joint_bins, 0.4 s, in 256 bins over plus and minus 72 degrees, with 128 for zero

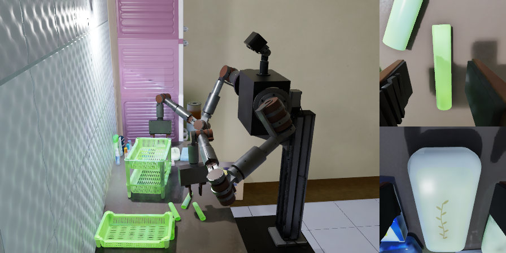R joints -63 97 138 -102 -17 119 59, 479 -413 55, 1 16 -99, -99 13 1, 71. L joints 32 55 -18 -116 -68 99 -7, 339 302 82, -5 2 -100, -99 -15 4, 40. Camera 528 1773 958, -10 -93 -34, -99 11 0

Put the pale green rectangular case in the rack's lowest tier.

127 127 127 128 130 128 130 253 128 128 128 128 128 128 128 140
